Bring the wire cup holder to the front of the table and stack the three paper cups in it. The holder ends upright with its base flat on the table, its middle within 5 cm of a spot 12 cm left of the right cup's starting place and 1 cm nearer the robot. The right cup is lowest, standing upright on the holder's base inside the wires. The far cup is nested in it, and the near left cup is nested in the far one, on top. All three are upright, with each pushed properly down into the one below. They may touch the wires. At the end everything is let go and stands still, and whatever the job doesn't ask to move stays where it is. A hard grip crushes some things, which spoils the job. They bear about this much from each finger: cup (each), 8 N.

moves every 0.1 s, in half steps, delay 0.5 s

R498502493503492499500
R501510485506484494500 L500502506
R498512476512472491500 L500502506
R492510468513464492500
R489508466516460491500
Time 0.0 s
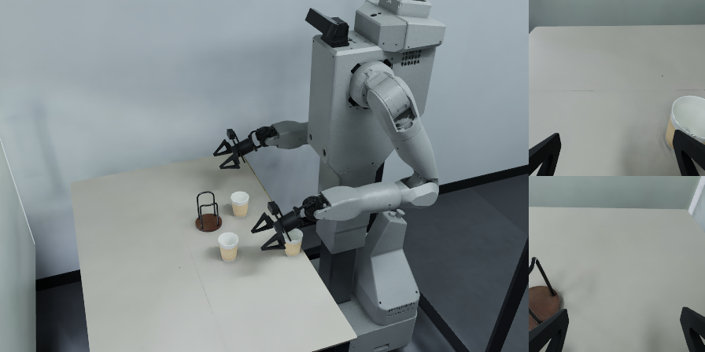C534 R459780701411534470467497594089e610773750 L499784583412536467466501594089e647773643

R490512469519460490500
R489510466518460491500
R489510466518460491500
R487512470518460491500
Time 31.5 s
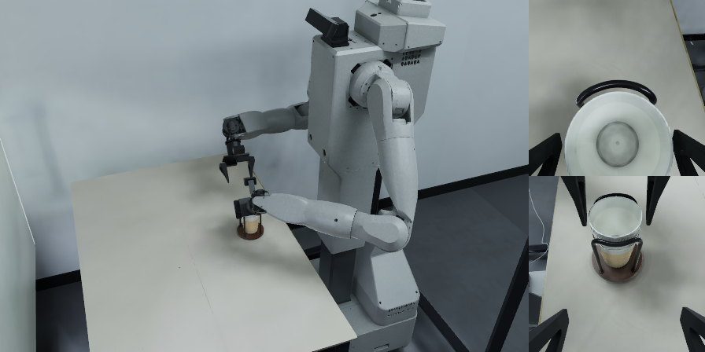C534 R483784671518564426403499475089e557772775 L493794641481567571597499526088e606760564

L532484416
L528492427
L522494450
L514494467
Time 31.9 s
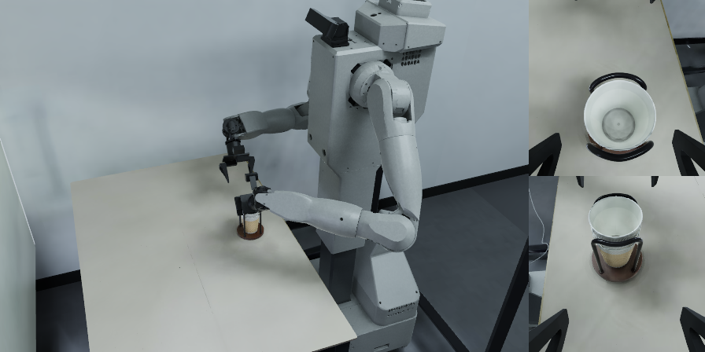C534 R483784671518564426403499475089e557772775 L495782629480567572596500526088e609754557

L509494486
L505496498
L501494503
L501492503
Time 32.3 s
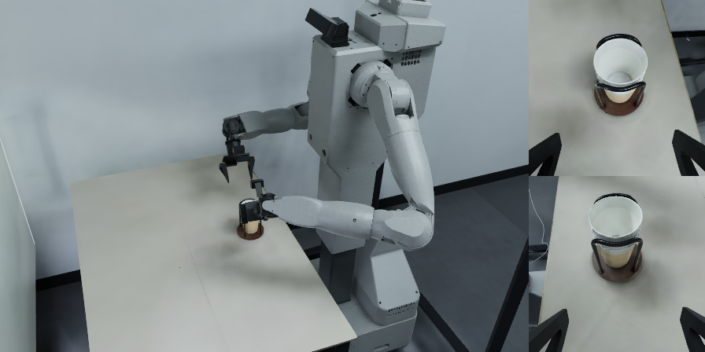C534 R483784671518564426403499475089e557772775 L500779613480568571596500526088e616746550

L501494503
L501494503
L499494502
L499494502
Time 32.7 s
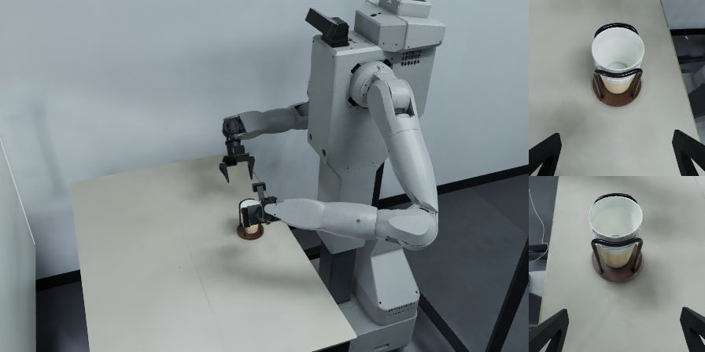C534 R483784671518564426403499475089e557772775 L501780612481568571597500526088e617745549

L499496502
hold
hold
hold
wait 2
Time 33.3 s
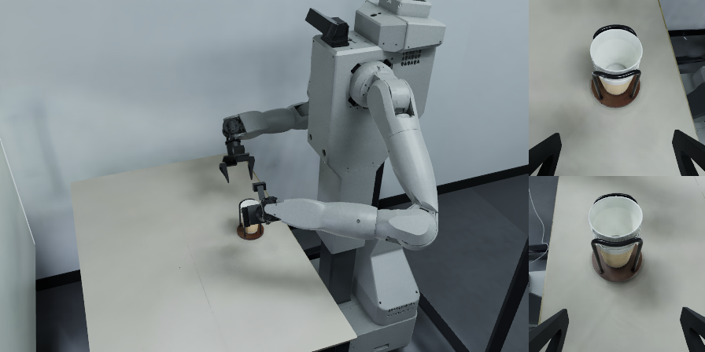C534 R483784671518564426403499475089e557772775 L501780612481567572597500525088e617745549

hold
hold
hold
hold
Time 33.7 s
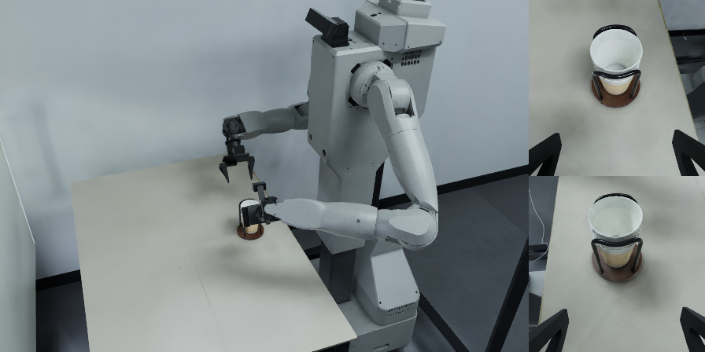C534 R483784671518564426403499475089e557772775 L501780612481567572597500525088e617745549

hold
hold
hold
hold
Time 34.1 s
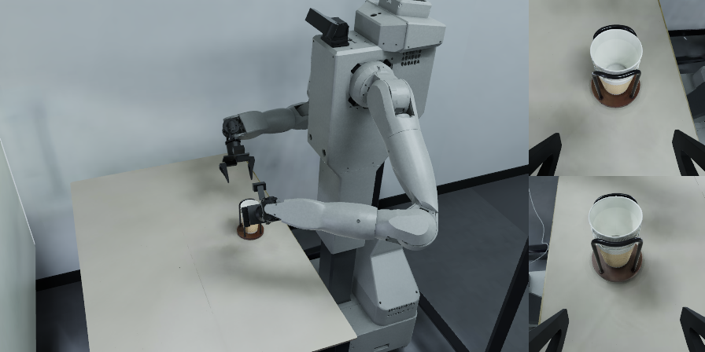C534 R483784671518564426403499475089e557772775 L501780612481567572597500525088e617745549

done
